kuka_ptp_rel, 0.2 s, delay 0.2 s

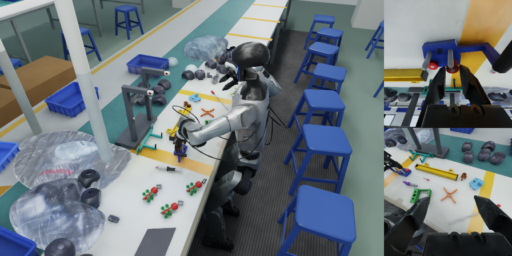R joints 29 -38 -70 -46 34 69 67, 160 -283 176, 74 32 -60, 35 -93 -6, 82. L joints -80 60 -89 -10 39 -25 -57, 286 110 38, 29 -3 -96, 6 100 -1, 22. Camera -34 966 893, 22 -75 -63, -96 -28 0

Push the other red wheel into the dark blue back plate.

L: PTP_REL {A1 -0.61, A2 0.18, A3 0.01, A4 0.04, A5 -0.55, A6 -0.41, A7 -0.17}
L: GRIP(0.0)
